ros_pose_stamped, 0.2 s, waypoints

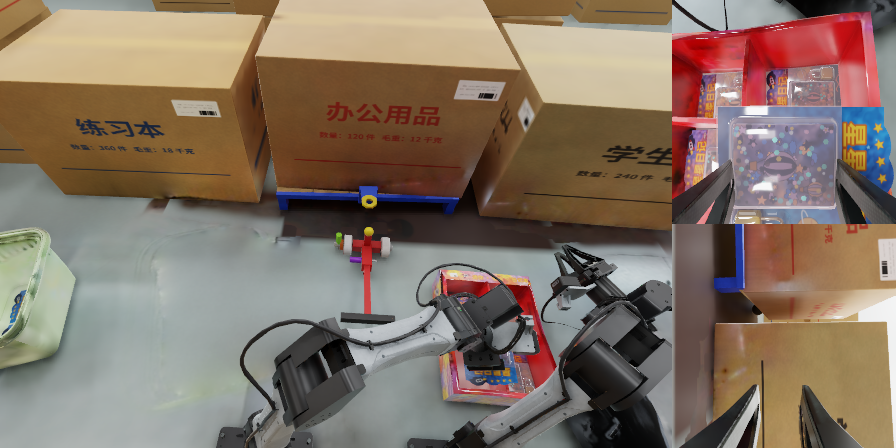R 416 -480 184, 90 45 -1, 2 -2 100, 30. L 198 -266 144, 10 -59 -80, -99 1 -14, 67. Camera -57 55 863, 62 2 -79, 5 -100 1
right_pose: {position: {x: 0.4164, y: -0.4798, z: 0.1838}, orientation: {x: 0.382, y: 0.597, z: 0.605, w: 0.363}}
right_gripper: {position: 0.0302}
left_pose: {position: {x: 0.1977, y: -0.2665, z: 0.1443}, orientation: {x: 0.651, y: -0.690, z: 0.264, w: 0.174}}
left_gripper: {position: 0.0671}

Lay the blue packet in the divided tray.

right_pose: {position: {x: 0.4211, y: -0.4815, z: 0.1874}, orientation: {x: 0.375, y: 0.601, z: 0.599, w: 0.375}}
right_gripper: {position: 0.0303}
left_gripper: {position: 0.0279}
